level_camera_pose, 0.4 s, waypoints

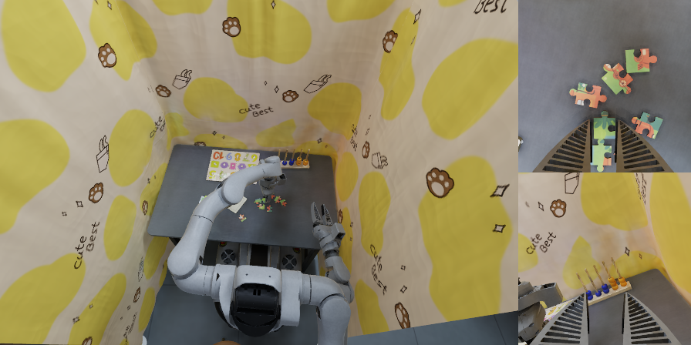R 310 1171 563, -8 17 98, 91 41 0, 47. L 70 1363 703, -1 100 0, 30 0 -95, 32. Camera 1384, 2 84 54, 100 -2 0
R577793391492517598591541500047 L518841426499600500530500405032

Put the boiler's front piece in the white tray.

L517842425499600500531500405032
